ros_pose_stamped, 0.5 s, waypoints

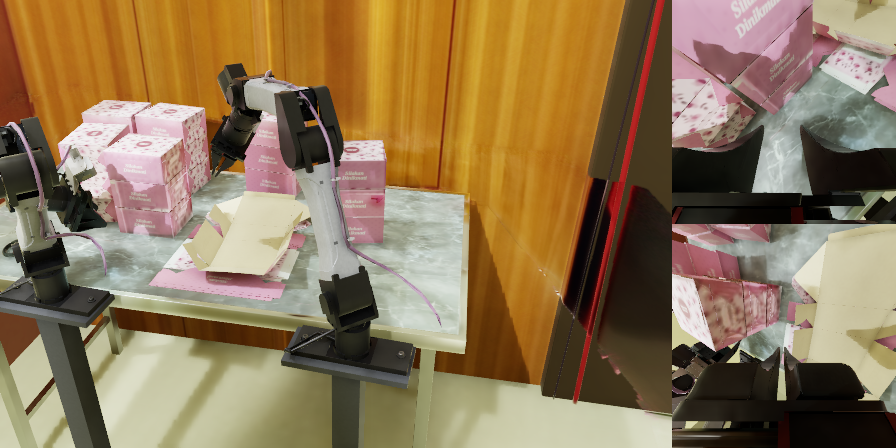R 329 87 180, 31 52 -80, 15 -85 -50, 5. L 214 337 90, 77 -51 -39, -62 -73 -27, 56. Camera -822 -501 760, 84 23 -50, 26 -97 0
right_pose: {position: {x: 0.3295, y: 0.0868, z: 0.1797}, orientation: {x: -0.947, y: -0.032, z: -0.172, w: 0.269}}
right_gripper: {position: 0.0054}
left_pose: {position: {x: 0.2142, y: 0.3368, z: 0.0905}, orientation: {x: 0.754, y: -0.356, z: 0.546, w: 0.078}}
left_gripper: {position: 0.0559}

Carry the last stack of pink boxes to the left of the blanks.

right_pose: {position: {x: 0.3082, y: 0.0306, z: 0.2074}, orientation: {x: -0.926, y: -0.132, z: -0.224, w: 0.273}}
right_gripper: {position: 0.0224}
left_pose: {position: {x: 0.2019, y: 0.3093, z: 0.1081}, orientation: {x: 0.847, y: -0.256, z: 0.454, w: 0.101}}
left_gripper: {position: 0.0394}
